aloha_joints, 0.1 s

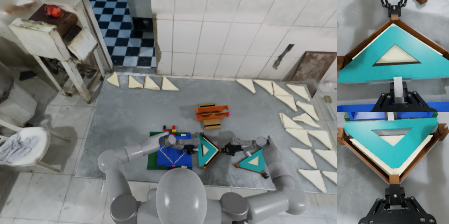R joints 54 74 -79 -69 44 -21 75, 370 -342 35, 3 74 -67, 100 -3 0, 18. L joints -67 22 93 -87 -52 25 -26, 376 -142 34, -1 -74 -67, -100 1 0, 15. Camera 14 45 1227, 49 -1 -87, -1 -100 0
[-1.176, 0.377, 1.632, -1.511, -0.905, 0.442, -0.447, 0.21, 0.945, 1.292, -1.378, -1.207, 0.772, -0.363, 1.303, 0.26]

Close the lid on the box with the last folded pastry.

[-1.175, 0.362, 1.628, -1.505, -0.910, 0.451, -0.441, 0.00, 0.945, 1.292, -1.378, -1.207, 0.772, -0.363, 1.303, 0.06]
